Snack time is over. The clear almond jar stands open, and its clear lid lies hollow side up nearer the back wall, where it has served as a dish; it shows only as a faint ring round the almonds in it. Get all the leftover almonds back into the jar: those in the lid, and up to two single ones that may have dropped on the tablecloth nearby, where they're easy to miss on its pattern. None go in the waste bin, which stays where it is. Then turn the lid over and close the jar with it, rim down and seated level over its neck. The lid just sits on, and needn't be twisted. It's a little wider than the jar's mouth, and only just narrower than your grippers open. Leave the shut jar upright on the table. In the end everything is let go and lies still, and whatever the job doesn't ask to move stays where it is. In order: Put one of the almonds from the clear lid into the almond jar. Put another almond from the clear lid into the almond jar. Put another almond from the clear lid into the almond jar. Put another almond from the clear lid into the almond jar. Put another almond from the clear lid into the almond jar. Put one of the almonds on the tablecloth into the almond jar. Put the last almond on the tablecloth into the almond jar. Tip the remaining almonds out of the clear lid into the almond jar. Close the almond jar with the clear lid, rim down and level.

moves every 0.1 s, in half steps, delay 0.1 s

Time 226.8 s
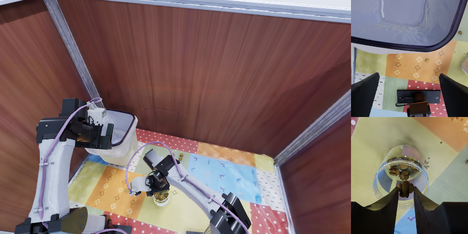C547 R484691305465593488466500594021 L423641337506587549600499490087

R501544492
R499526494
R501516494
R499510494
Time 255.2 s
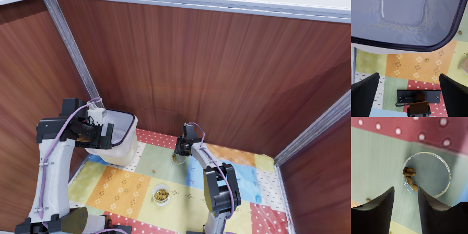C547 R508702362469583546593536496033 L423641337506587549600499490087

R499510506500510500500
R495522511500518500500
R495536507498528498500
R496548501494534497500
R494550497493528495500
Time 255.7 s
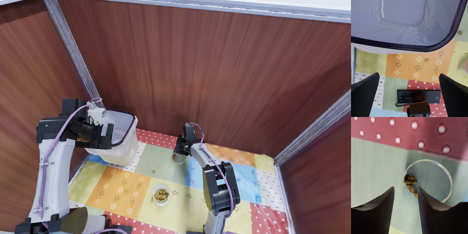C547 R507704365471581550592539489033 L423641337506587549600499490087

R490548497495518495500
R491538495497510494500
R493532493497506494500
R495520493499504494500
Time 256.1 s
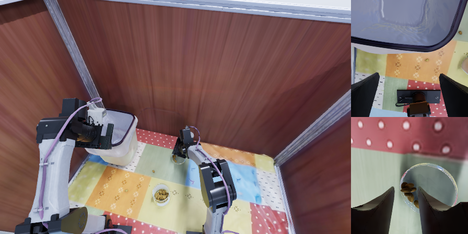C547 R506710366475582551590539481033 L423641337506587549600499490087

R497514494499504494500
R499510492499502494500
R499510492499502494500
R499510492
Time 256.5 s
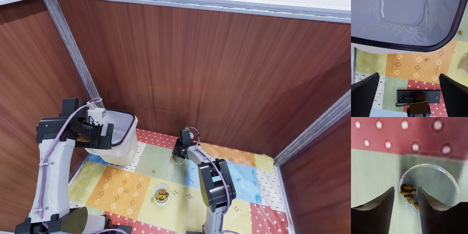C547 R505711366476582551590538480033 L423641337506587549600499490087

R499508494
R499506496
hold
hold
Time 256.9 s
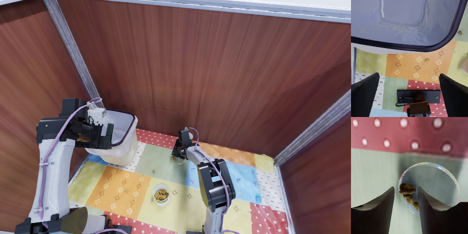C547 R505712365478583551591537480033 L423641337506587549600499490087

hold
hold
hold
R498500498498500500467
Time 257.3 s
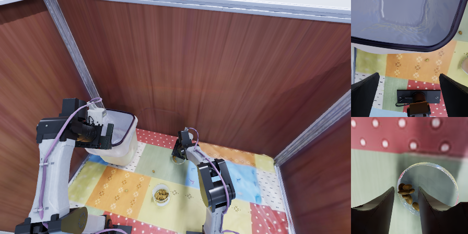C547 R505712365479583551591536480033 L423641337506587549600499490087

R498500498498500500467
R500500498500500500485
R500500498500498500486
R502502498498498500486
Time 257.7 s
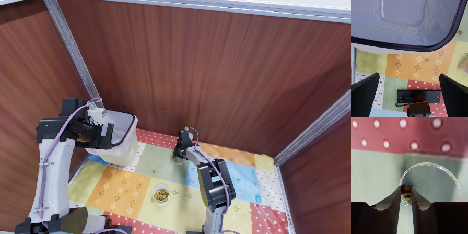C547 R505712365478583552591537479015 L423641337506587549600499490087

hold
R504496498
R506488497
R509476495
R515462494
R512428486500498498490
R512394482501496496490
R498360466507496491490
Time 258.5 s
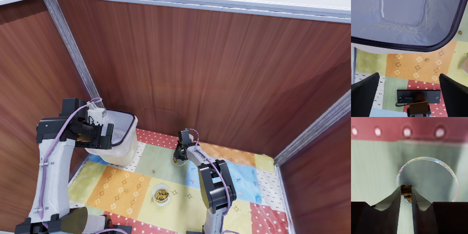C547 R507712359480588544592532476014 L423641337506587549600499490087

R480332456515494488490
R463336428516494484490
R452354411514496480490
R452382397509500479490
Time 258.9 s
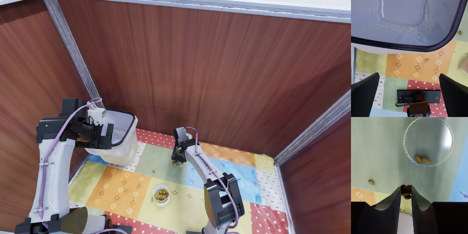C547 R504694345487592538596521480014 L423641337506587549600499490087

R452400393507502479490
R452420391510506481490
R447434390510508483490
R454462407513510488490
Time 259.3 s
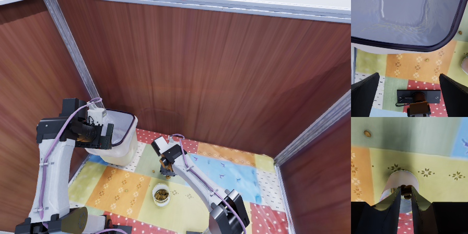C547 R494685321501595531599503487014 L423641337506587549600499490087

R461484428513514494490
R479514458512514498490
R497544474508514499490
R507556491506512501490
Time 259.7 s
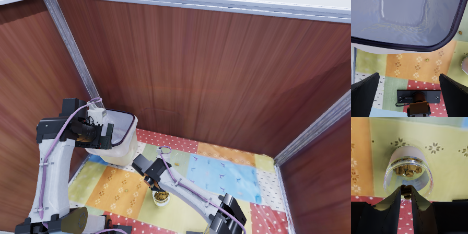C547 R487687308508594533599497486014 L423641337506587549600499490087

R506554499506508501490
R506540503506504501490
R504528503
R504512503
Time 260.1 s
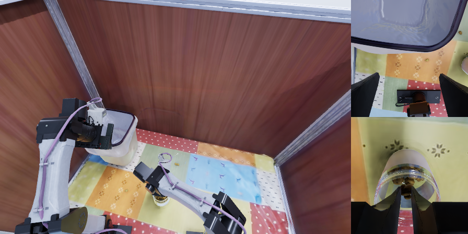C547 R488697307509594534598497483014 L423641337506587549600499490087

R502502504
R502496504
R501494504
R502494504
R501494504
R501494504
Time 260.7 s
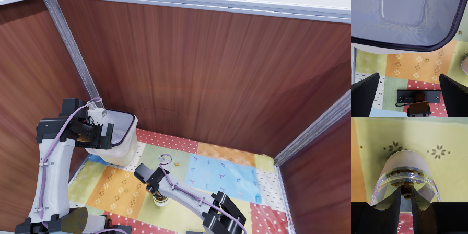C547 R488699307509593534598497483014 L423641337506587549600499490087

R500494502
R500494502
R500496502
R500496500
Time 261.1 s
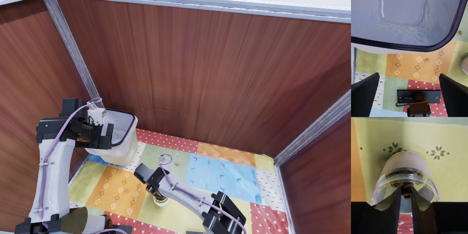C547 R488699307510593535598497482014 L423641337506587549600499490087

R500496500
R500496500
R500496500
hold
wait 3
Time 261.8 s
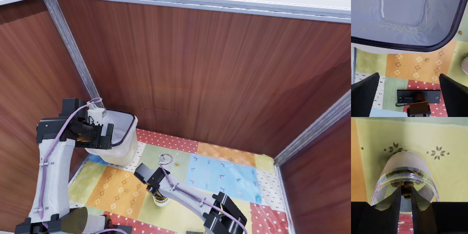C547 R488698307509593536598497482014 L423641337506587549600499490087

R500500500500500500514
R500500500500500500513
R500500500500500500511
hold
hold
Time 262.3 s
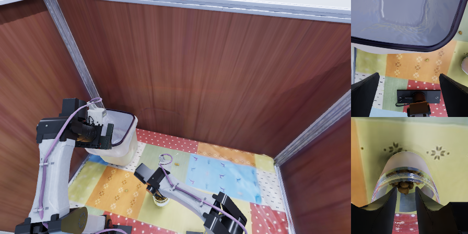C547 R488698307509593536598497482026 L423641337506587549600499490087

hold
R500494500
R500488500
R498474500
R498458500
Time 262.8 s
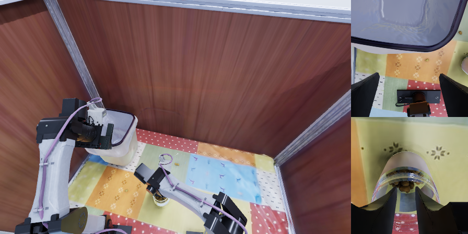C547 R488698307509593536598497482026 L423641337506587549600499490087

R493426507
R484400514507496507500
R475402527511492509500
R477420537513488506500
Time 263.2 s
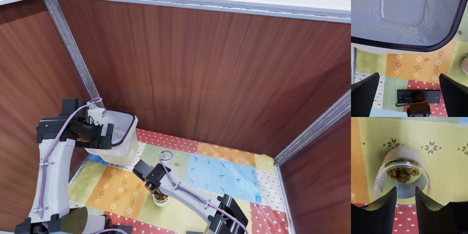C547 R489689307510593535598496483026 L423641337506587549600499490087

R473458556514480500500
R471488572516474496500
R466530595521464493500
R466558611527456490500
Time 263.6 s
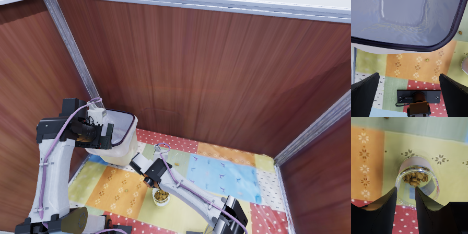C547 R482682315501589545600504492026 L423641337506587549600499490087

R479584602524452485500
R493606586519452477500
R500604564511458476500
R502596550505464479500
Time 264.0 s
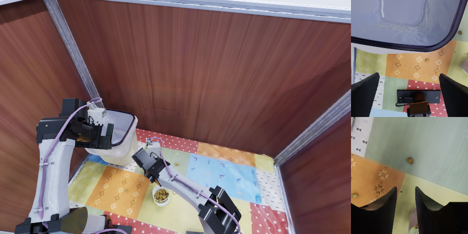C547 R474691334487578561599506512026 L423641337506587549600499490087

R500576532500472484500
R501566520496478488500
R503550508495484491500
R504538501493490493500
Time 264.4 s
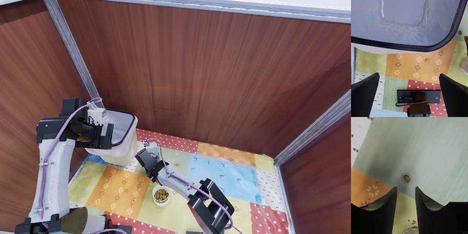C547 R474700340484575564597500524026 L423641337506587549600499490087

R504530499491492493500
R502528502491494495500
R502528502492496497500
R502526502492496497500
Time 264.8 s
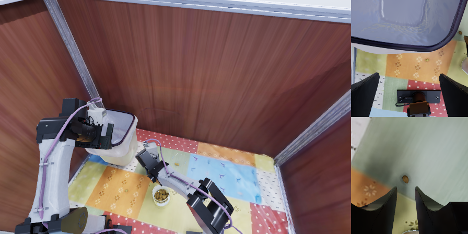C547 R474701340484576563597499526026 L423641337506587549600499490087

R500518500494496497500
R498508500
hold
hold
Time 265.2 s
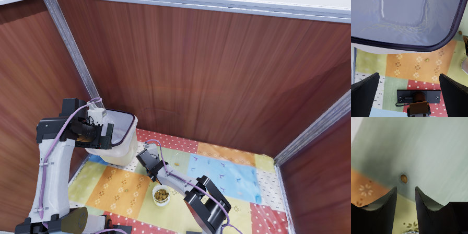C547 R474705339484578560596498528026 L423641337506587549600499490087

R498496502
R498496502
R498496502
R498496502
R499496504
R499496504
R498496502
R498496502
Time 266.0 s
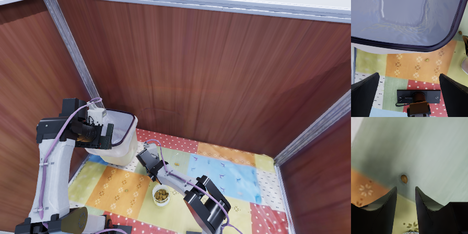C547 R474705340484578560596498528026 L423641337506587549600499490087

hold
hold
hold
hold
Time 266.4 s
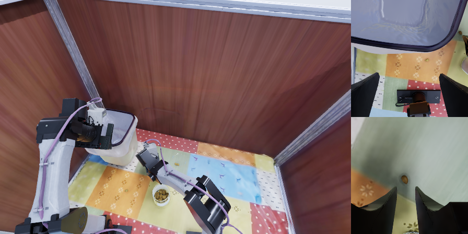C547 R474704340484578560596499528026 L423641337506587549600499490087

R500506502
R497510504
R497516506
R495510507
R495508509
R493508511
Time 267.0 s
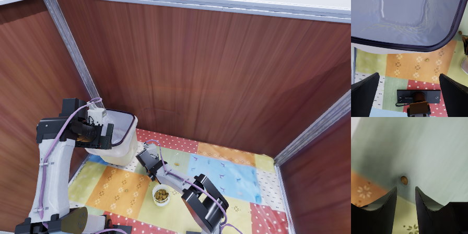C547 R474707340484579559596498528026 L423641337506587549600499490087

R493512511
R495510509
R495510509
R495512507
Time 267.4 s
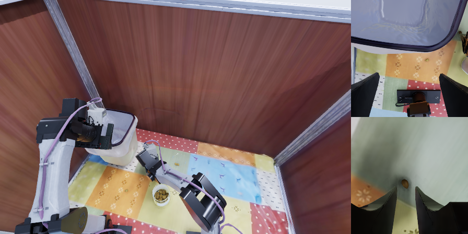C547 R473708341484579560596498528026 L423641337506587549600499490087

R497516506
R499512504
R502516500
R502520500
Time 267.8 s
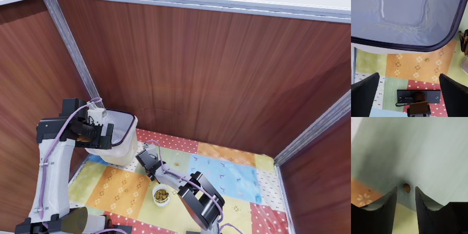C547 R472710342484578560596498528026 L423641337506587549600499490087

R504524498
R507524493
R511526491
R511528489
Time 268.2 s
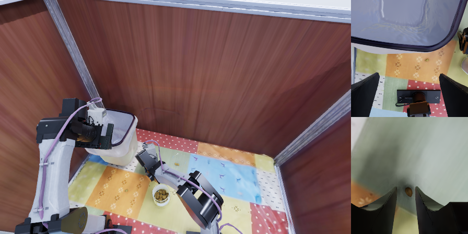C547 R471710343483577561596499528026 L423641337506587549600499490087

R512532486
R516536484
R516534484
R514532484
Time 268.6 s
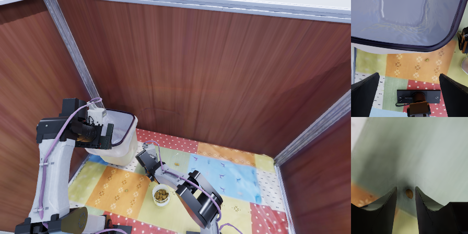C547 R471712343482577562596500528026 L423641337506587549600499490087

R514530484
R514530484
R514528484
R514526484
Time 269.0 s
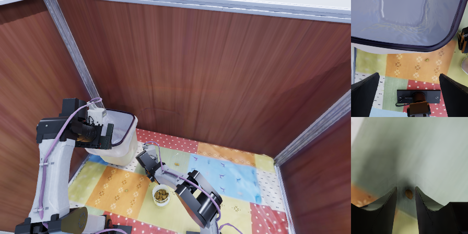C547 R471713343482577561596500528026 L423641337506587549600499490087

R512524484
R512522484
R509518489
R505510493
